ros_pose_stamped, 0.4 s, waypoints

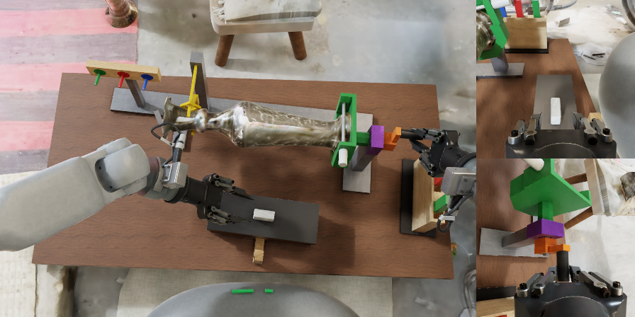R 503 -301 347, 63 26 -73, 76 -6 64, 19. L 356 24 258, -8 -76 -64, -100 10 1, 46. Camera 135 35 1289, 31 1 -95, 4 -100 0
right_pose: {position: {x: 0.5031, y: -0.3012, z: 0.3470}, orientation: {x: 0.644, y: 0.670, z: 0.338, w: 0.148}}
right_gripper: {position: 0.0187}
left_pose: {position: {x: 0.3565, y: 0.0241, z: 0.2584}, orientation: {x: 0.610, y: -0.669, z: 0.282, w: 0.318}}
left_gripper: {position: 0.0457}

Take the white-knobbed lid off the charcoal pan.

right_pose: {position: {x: 0.5031, y: -0.3013, z: 0.3470}, orientation: {x: 0.644, y: 0.670, z: 0.339, w: 0.149}}
right_gripper: {position: 0.0000}
left_pose: {position: {x: 0.3548, y: 0.0119, z: 0.2435}, orientation: {x: 0.608, y: -0.672, z: 0.283, w: 0.314}}
left_gripper: {position: 0.0393}
